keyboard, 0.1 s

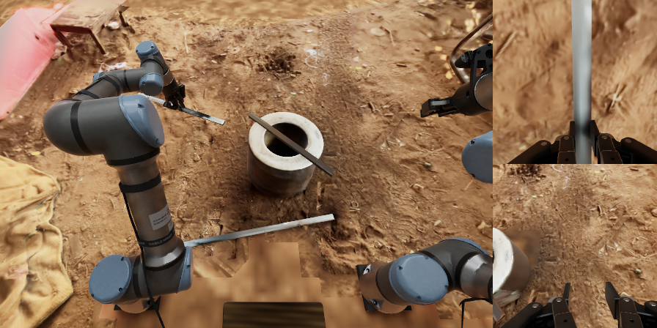R 493 511 472, 1 88 48, 100 -2 0, 44. L -309 843 825, 16 99 7, 46 -13 88, 21. Camera 941, -1 85 52, 100 1 0

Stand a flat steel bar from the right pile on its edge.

L> r8 s9 i1 e3 l2 x20
